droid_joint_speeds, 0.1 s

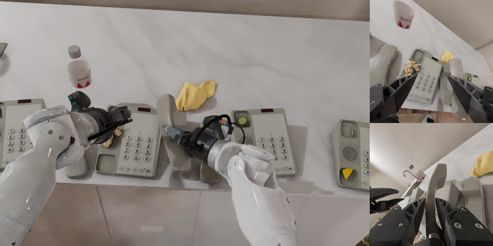R joints -63 -86 80 -72 43 39 19, 599 6 135, 65 72 -25, 39 -60 -69, 19. L joints 54 -58 -63 -96 -102 38 53, 585 140 173, 69 -29 -66, 10 -87 48, 66. Camera 24 16 862, 63 -5 -77, -3 -100 5

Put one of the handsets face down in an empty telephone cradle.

[0.10, -0.25, -0.09, 0.35, 0.03, -0.26, 0.15, 1.00, 0.01, 0.00, 0.00, 0.00, 0.00, -0.01, 0.00, 0.14]
